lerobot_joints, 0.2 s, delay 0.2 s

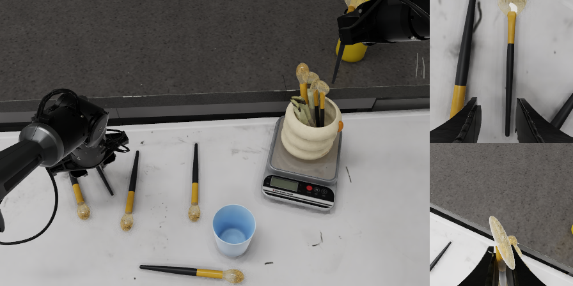R joints -1 99 -105 29 57 -34, 476 -214 354, 69 39 -61, 48 -88 -2, 6. L joints -18 117 -85 15 53 -60, 438 215 63, 24 18 -95, 50 -87 -3, 29. Camera 8 -8 717, 59 -2 -81, -4 -100 0
{"right_j1.pos": -1.1, "right_j2.pos": 98.9, "right_j3.pos": -105.0, "right_j4.pos": 28.6, "right_j5.pos": 56.6, "right_j6.pos": -34.0, "right_grip.pos": 6, "left_j1.pos": -18.1, "left_j2.pos": 116.9, "left_j3.pos": -85.4, "left_j4.pos": 14.5, "left_j5.pos": 52.7, "left_j6.pos": -60.1, "left_grip.pos": 29}

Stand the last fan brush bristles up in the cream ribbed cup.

{"right_j1.pos": -1.4, "right_j2.pos": 99.3, "right_j3.pos": -105.0, "right_j4.pos": 28.7, "right_j5.pos": 55.3, "right_j6.pos": -34.3, "right_grip.pos": 0, "left_j1.pos": -18.1, "left_j2.pos": 115.5, "left_j3.pos": -84.8, "left_j4.pos": 14.4, "left_j5.pos": 51.3, "left_j6.pos": -60.4, "left_grip.pos": 30}
